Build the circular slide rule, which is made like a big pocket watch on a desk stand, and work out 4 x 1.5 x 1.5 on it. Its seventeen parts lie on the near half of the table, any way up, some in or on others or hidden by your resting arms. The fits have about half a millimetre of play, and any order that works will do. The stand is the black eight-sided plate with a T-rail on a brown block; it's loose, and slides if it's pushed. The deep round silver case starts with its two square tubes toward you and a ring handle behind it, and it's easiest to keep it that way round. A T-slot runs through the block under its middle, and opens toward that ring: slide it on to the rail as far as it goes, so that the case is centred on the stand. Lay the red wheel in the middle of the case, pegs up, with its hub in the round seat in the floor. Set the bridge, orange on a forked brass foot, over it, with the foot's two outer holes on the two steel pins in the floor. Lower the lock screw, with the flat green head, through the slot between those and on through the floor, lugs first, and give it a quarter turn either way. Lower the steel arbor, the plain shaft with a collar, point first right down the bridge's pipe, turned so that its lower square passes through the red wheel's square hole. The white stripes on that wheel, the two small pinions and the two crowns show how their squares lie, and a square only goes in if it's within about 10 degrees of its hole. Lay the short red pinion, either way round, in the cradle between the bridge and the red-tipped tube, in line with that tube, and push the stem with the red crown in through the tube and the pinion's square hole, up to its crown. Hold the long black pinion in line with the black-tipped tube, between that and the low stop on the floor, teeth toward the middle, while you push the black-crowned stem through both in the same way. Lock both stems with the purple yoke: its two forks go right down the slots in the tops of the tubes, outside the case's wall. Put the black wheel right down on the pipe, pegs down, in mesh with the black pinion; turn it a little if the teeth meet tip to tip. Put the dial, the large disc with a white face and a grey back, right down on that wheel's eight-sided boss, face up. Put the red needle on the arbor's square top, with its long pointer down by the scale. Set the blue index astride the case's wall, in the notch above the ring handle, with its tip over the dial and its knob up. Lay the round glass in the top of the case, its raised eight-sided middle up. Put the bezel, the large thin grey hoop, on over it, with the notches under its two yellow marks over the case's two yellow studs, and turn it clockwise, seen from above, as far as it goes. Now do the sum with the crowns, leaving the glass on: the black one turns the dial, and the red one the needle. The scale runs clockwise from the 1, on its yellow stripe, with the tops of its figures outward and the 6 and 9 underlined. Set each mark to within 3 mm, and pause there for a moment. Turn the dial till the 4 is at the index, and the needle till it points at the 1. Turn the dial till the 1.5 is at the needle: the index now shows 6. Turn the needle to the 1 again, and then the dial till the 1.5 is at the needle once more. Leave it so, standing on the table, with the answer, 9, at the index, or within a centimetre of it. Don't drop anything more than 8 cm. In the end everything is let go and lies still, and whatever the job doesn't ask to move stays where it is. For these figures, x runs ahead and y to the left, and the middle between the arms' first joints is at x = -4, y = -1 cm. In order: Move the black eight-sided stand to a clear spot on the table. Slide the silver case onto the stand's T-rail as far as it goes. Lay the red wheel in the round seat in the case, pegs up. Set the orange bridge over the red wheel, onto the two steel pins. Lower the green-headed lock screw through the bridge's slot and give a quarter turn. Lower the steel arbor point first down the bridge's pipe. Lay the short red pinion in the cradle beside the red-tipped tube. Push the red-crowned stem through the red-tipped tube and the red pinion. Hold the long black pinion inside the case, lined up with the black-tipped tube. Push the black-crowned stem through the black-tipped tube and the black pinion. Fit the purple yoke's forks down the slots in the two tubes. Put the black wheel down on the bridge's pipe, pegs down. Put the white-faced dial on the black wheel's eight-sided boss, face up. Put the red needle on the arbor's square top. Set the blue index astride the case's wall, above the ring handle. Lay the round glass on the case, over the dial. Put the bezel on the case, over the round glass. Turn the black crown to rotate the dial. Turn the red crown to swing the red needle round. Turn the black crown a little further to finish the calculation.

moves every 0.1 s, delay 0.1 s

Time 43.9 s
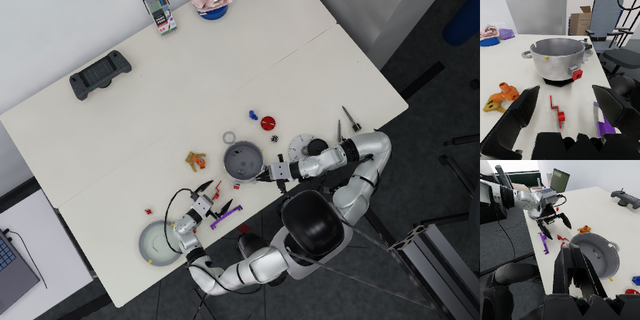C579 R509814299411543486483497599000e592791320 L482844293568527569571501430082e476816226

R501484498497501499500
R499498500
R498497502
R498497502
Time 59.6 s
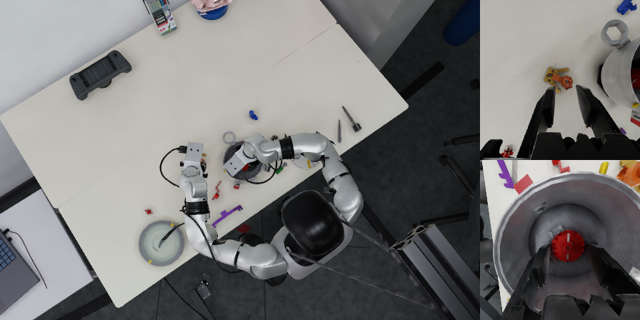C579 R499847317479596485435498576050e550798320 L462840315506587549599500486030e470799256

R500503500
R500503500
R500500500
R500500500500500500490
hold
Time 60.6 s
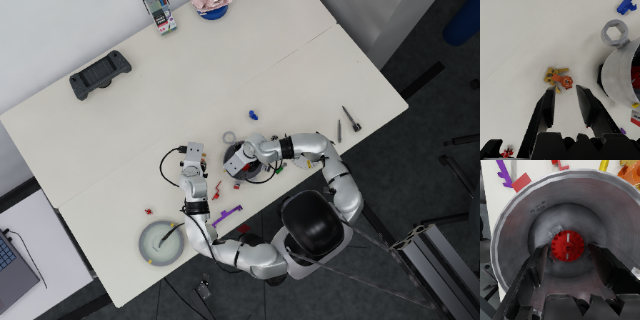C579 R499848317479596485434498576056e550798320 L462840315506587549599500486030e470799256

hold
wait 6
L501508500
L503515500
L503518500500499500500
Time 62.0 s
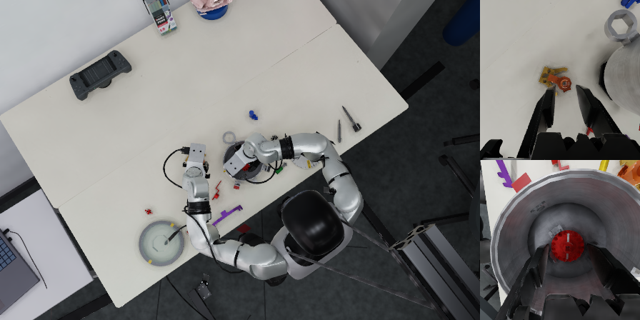C579 R499848317479596485434498576056e550798320 L464846316507587549599500486030e472802256

L498511502
L498511501
L498511501
L499511501
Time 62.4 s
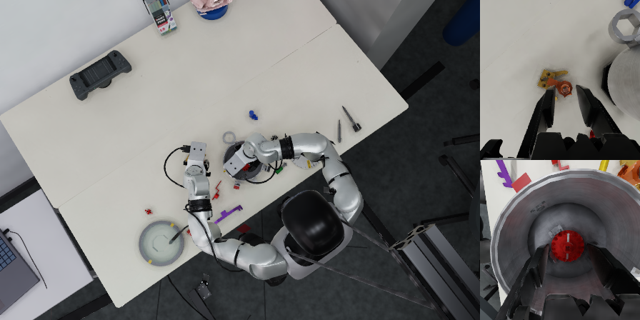C579 R499848317479596485434498576056e550798320 L464848318507587549599500487030e472803258

L499508500499500500477
L499506498499500500477
L499504497499500500489
L499504497499500500494
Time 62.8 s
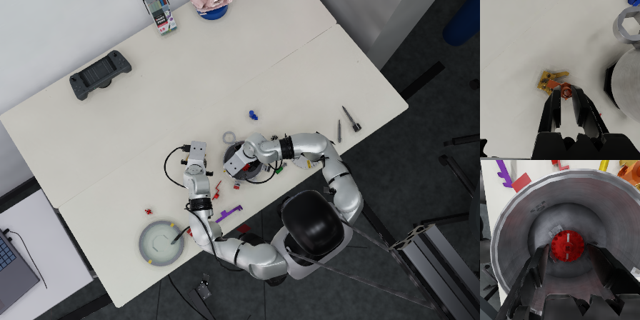C579 R499848317479596485434498576056e550798320 L464849318506587550599500487014e473804258

L499504497499500500494
L499504497499500500494
L499504497
L500504497
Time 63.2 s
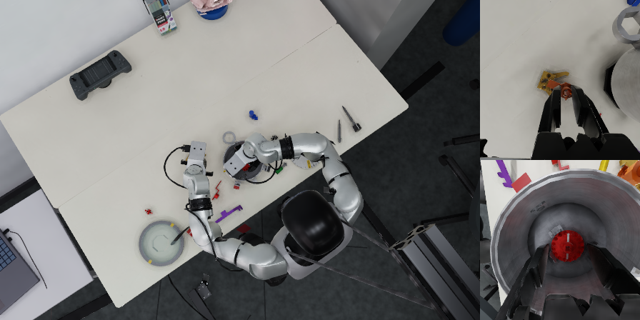C579 R499848317479596485434498576056e550798320 L464849318507586550599500487014e473804258

L500504498
L500504498
L500504497
L500504497
L500504497
L500504497
R500494500 L500504497
R500487500 L500504497
R503477502497502504500 L500504497
R506472502493503507500 L500504497
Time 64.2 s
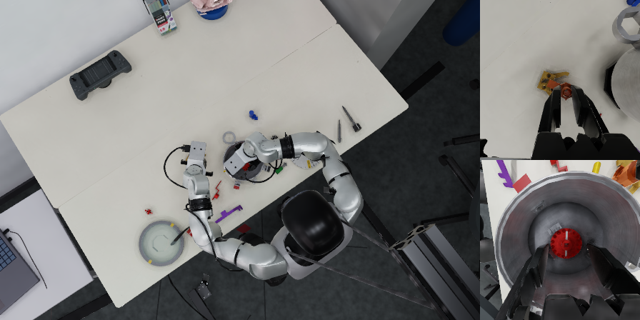C579 R499844318478596485435497576056e553796321 L464849318507586550599500486014e473804258

R510470504489505512500 L500496497
R512473502486505515500 L500488497
R512476501486506517500 L506475498499501500490
R510477502488507517500 L512462502501504500490
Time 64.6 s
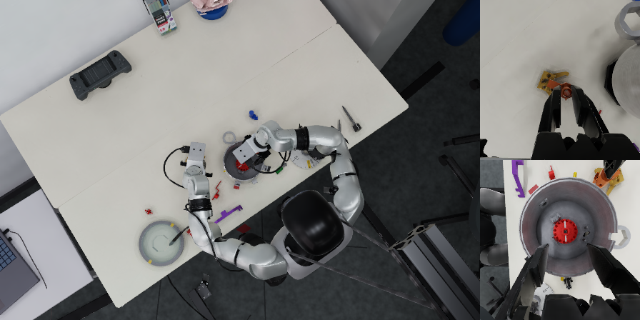C579 R505836321463589474443500582056e562796324 L463847316505588547599501488014e472802258

R504482500492504513500 L513467504502505500490
R503485500494504512500 L516468503502507500490
R504487502494505511500 L520466502502508499490
R507487504493507512500 L524459502502510500490
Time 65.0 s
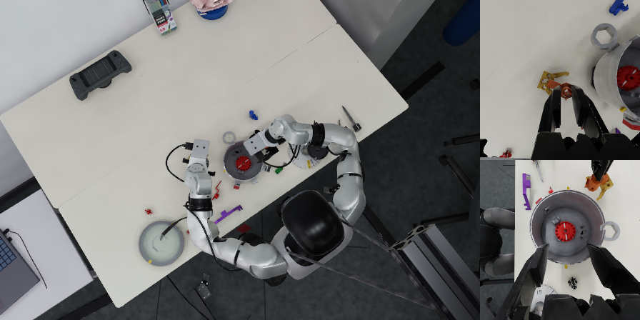C579 R508832323449581470450501587056e571798324 L468837317508588547598501480014e471797258

R503488501496505509500 L519471502501507499490
R504489501496505509500 L521474501501508500490
R506489503496507509500 L525473500500510500490
R509490505495510510500 L531466500501513500490
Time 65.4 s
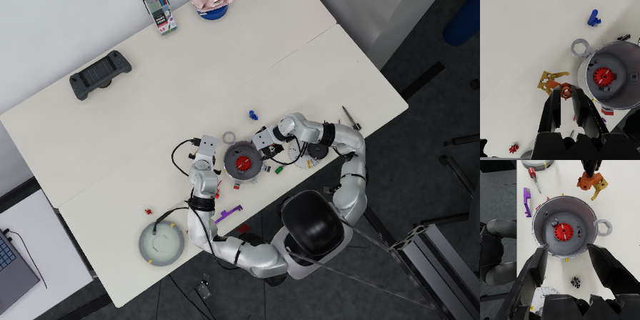C579 R510830324440574470456501590056e577800324 L474828317512588546596501472014e471793260

R504489502497506508500 L522476500501509500490
R504489503497507508500 L525481499500510499490
R506491505497509508500 L530480500500513500490e503480504
R510491506496511509500 L538475500501516500490e505476506
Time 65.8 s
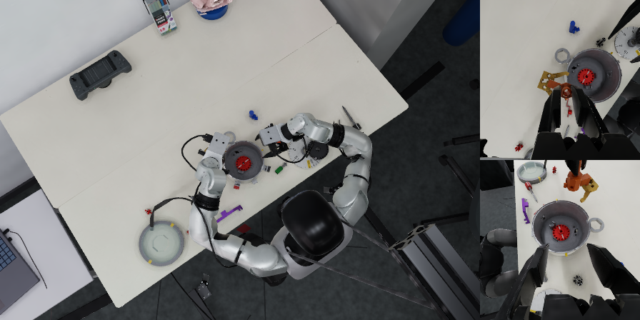C579 R512827325431567473466502594056e583803322 L482820317518588544592501460014e472788262

R511488506497513511500 L542485499501517499490
R512487507497516512500 L543495498500517499490
R509489505498512509500 L532498499500513500490
R509488507499513509500 L520508500502509500490
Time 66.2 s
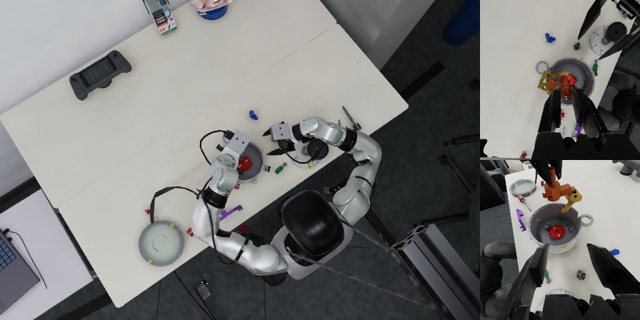C579 R517826328421558483482504598056e591806317 L495817316527588539582500443014e474784264

R513489509499516509500 L512520501502505500490
R516491510498519509500 L510532502502504499490e497517497
R515489510500518508500 L506532504503502499490e497516495
R510490507501514506500 L503526503
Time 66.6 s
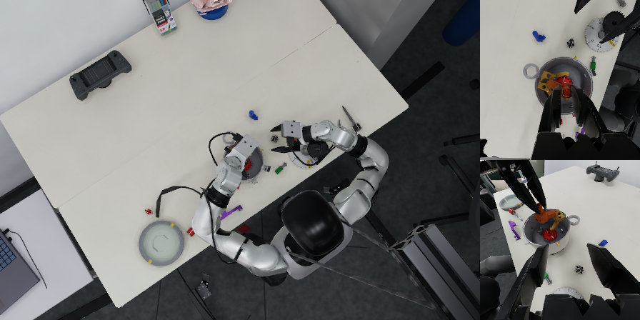C579 R522823332413549501505506600056e597810312 L499828316529588537579500438014e474789265

R513493507501515505500 L503521502
R516495509500518505500 L502517504503501500490
R520496511501521505500e506519480 L502510504
R521496512502522504500e503519481 L501501505503501501490
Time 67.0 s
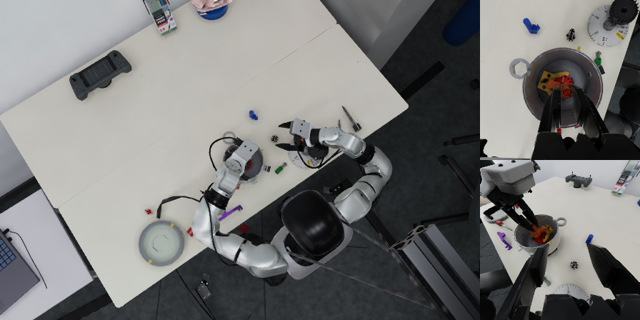C579 R527821335412544520525507596056e600815306 L499836315530588537578499438014e473793263

R523498513503523502500 L501497504
R524501512502523500500 L502496503
R523505511502521499500 L501496503
R522508509502518498500 L501496503
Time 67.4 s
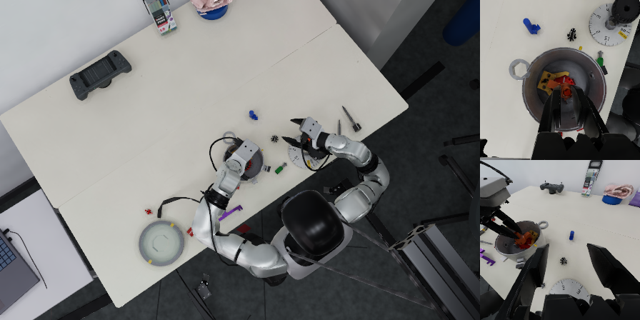C579 R535821340421540545551505586056e600820300 L500836316530588537578500437014e473794263

R519509508502515497500 L501496502
R515509506501511497500 L501497502
R511509504500508497500 L501497502
R509509502500506497500 L500498502
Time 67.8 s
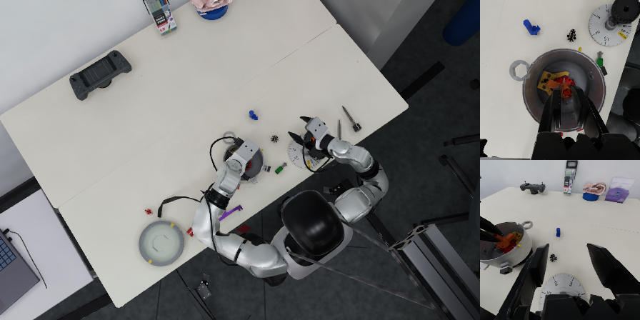C579 R540823343429541558564502577056e600822297 L500836316530588538578501437014e473794263

R508509501500505497500e507498493
R508509501500505498500e508497492
R506508501500504498500
R506508501500505499500
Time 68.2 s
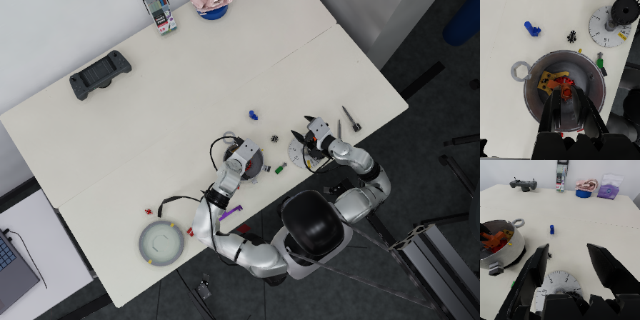C579 R542825344434542562568500573056e602822295 L500836316530588538578501437014e473794263

R504507500499503498500
R502506498 Le499495499
R500504497 Le499495499
R500505496 L501502498
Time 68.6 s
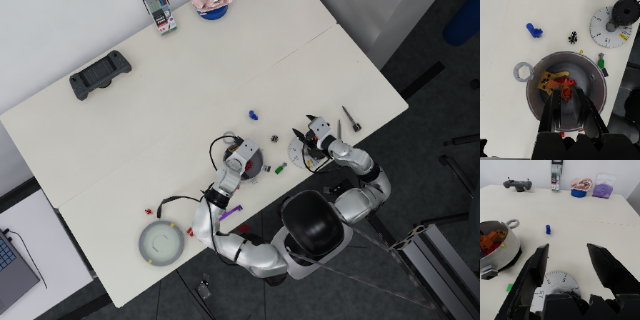C579 R543825345437542565571499570056e602823294 L499835317529587539578502437014e473793263

R500504496 L501503497
R500504497 L500501498
R500502497
R500501498
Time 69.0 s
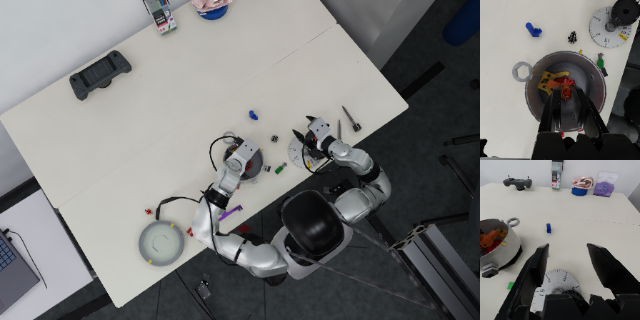C579 R543826345437543564571500570056e602823294 L500835316530587538578501437014e473793263

hold
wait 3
L499500502500500499490
L498501503500500498490
L498501503
